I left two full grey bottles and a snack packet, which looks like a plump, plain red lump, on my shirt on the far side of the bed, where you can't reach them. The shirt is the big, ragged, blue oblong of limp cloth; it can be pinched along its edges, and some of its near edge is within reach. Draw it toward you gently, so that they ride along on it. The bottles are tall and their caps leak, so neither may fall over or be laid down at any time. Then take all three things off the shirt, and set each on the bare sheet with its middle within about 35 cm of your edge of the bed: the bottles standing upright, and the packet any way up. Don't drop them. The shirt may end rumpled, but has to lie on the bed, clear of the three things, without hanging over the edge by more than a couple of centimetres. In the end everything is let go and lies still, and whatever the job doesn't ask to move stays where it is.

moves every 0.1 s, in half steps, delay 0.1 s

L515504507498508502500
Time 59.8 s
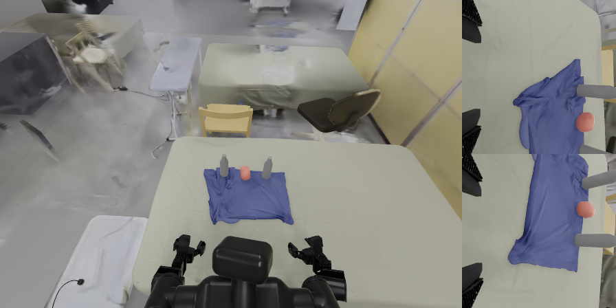C547 R598797378477557579596502526083e589750247 L460797379512558581599502484082e445748245

L531508514496516502500
L546512525496524504500
L556514532494530506500e433512569
L561514534494532506494e432512581
L559512536495534508494
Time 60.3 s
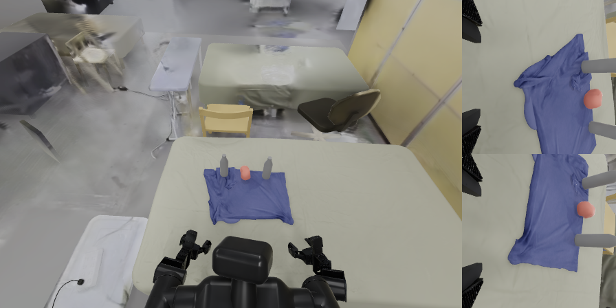C547 R598797378477557579596502526083e589750247 L472800384526562574593504464082e436751257

L563516534494532506492
L561514536494532506494
L561516534494532506494
L557514536495532508500
L557514534495532508495
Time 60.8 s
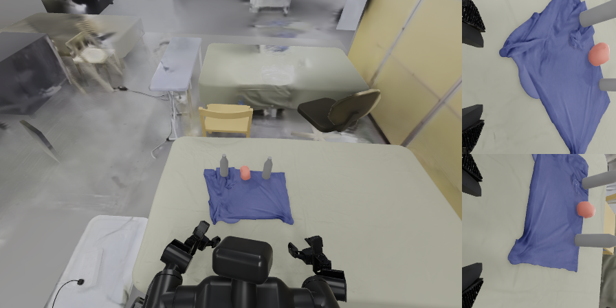C547 R598797378477557579596502526083e589750247 L489805392542568560579505439072e429752279

L557512536495532508500
L557516536495532508495
L555516538495532508500
L549518541494532506495
L545518547496532506500
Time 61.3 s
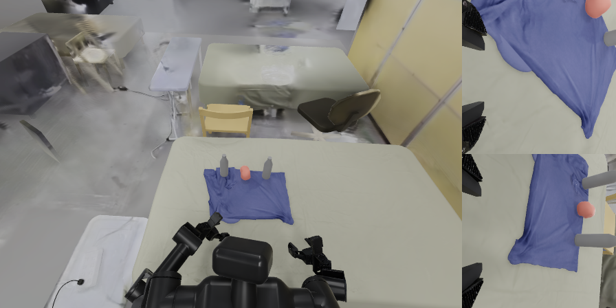C547 R598797378477557579596502526083e589750247 L504809399554573541558504418066e429750302

L538524553495534508494
L538522551494532506495
L527510538498520504500
L518510531498516504500
L516516527496518502500
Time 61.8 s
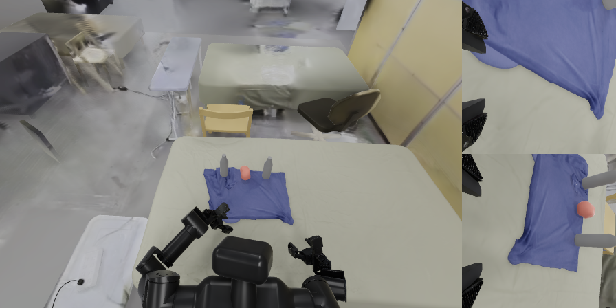C547 R598797378477557579596502526083e589750247 L511815408558578525537502407060e434744321

L514512531498516502500
L512510525498512502500
L511506517498508502500
L509504513500508502500
L509504511500508500500
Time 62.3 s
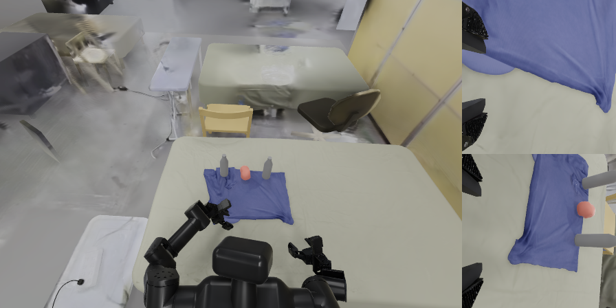C547 R598797378477557579596502526083e589750247 L512817414558579518528502404060e440740329

L509506511498508500500
L509506513498506500500
L511504513500506500500
L509502507
L506500504
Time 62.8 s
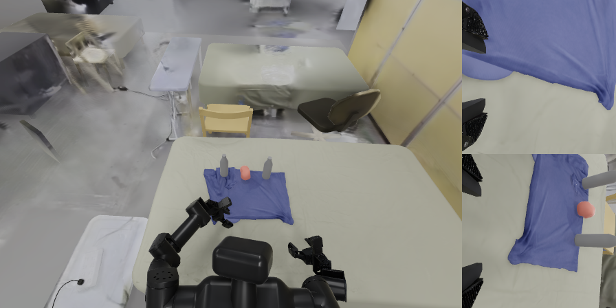C547 R598797378477557579596502526083e589750247 L512819417559580515523501403060e443738333

L506500500
L508498499
L508498497
L508498497
L506500500
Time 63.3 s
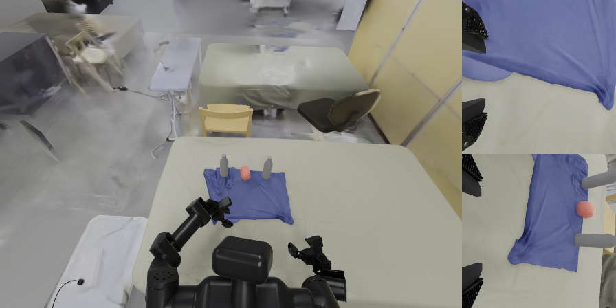C547 R598797378477557579596502526083e589750247 L513819417559580515523501403060e444738334

L506500500
hold
hold
hold
L499514510
L499526518
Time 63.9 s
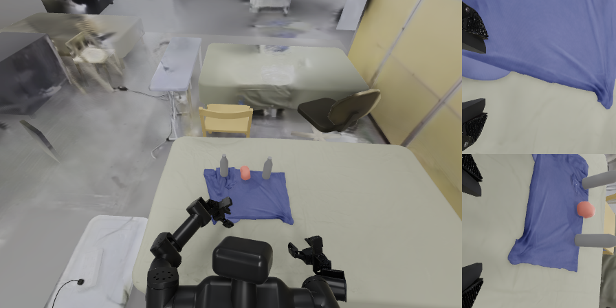C547 R598797378477557579596502526083e589750247 L513820417559579514523501403060e445738334

L501522514
L501518508
L500520506
L500522506
L500512504
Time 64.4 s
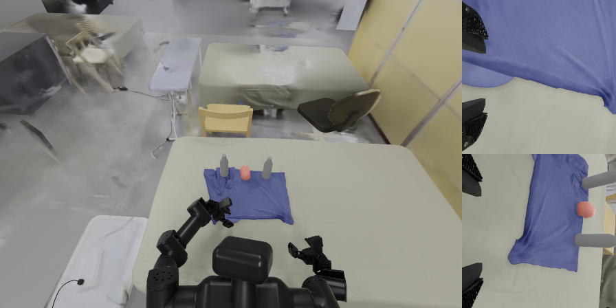C547 R598797378477557579596502526083e589750247 L513825419559579514523500403060e451736337

L500510504
L500514502e513488511
L500516502e515488513
L498514502
L498510502
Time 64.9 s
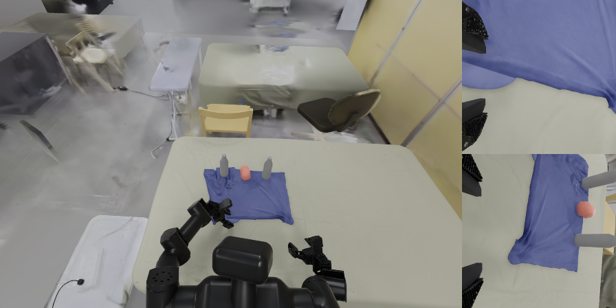C547 R598797378477557579596502526083e589750247 L513829420559580514523501403060e454734339

L502502500500500500460
L500500502500500500460
L500500502500500500460
L500504496498500500465
L501506492498500500476
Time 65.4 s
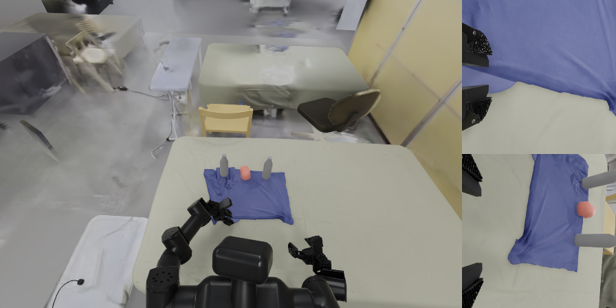C547 R598797378477557579596502526083e589750247 L513828421559579514522501403020e455734340

L500508496500500502485
L498508496500498502491
L496506498498500502491
L496506498498500500491
L494506498
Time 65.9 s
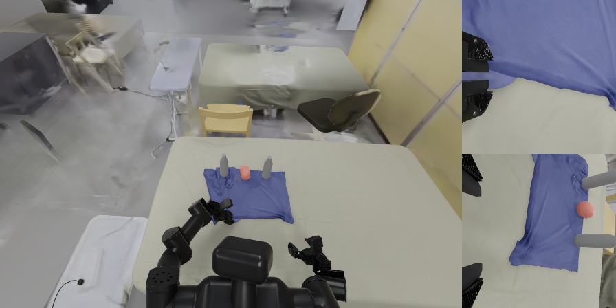C547 R598797378477557579596502526083e589750247 L514828420559579514522500402010e455734339

L494504498
L494504498
L494504498
L494504498
L494504498
L494504498
L496504498
L496504498
L496504498
L496504498
L496504498
L496504498
L493498490
L493494484500502502491
L488488475
L488484471500504500491
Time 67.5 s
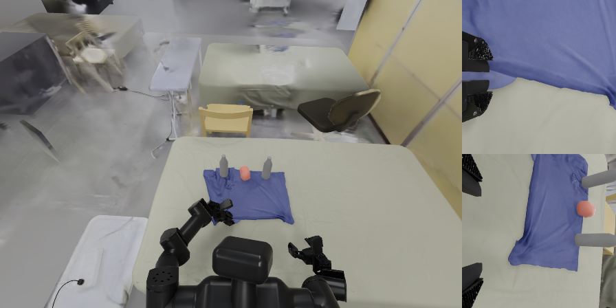C547 R598797378477557579596502526083e589750247 L514827417558580513521500402010e451736337

L488482467502506498491
L490482467502508498491
L489488465502508498491
L491492463502508498491
L491494461500508498491
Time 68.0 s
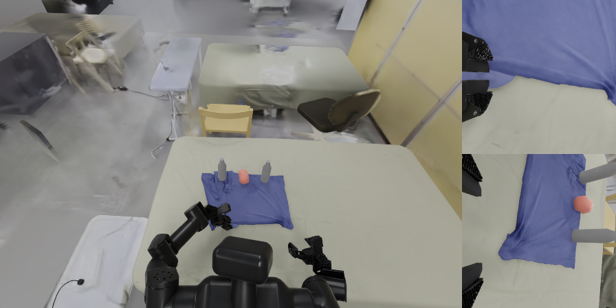C547 R598797378477557579596502526083e589750247 L511826408559580510516500401010e440739331

L489494461500508500491
L489494461502508500492
L491494461502508498492
L489496461500508498492
L489494463500508498492
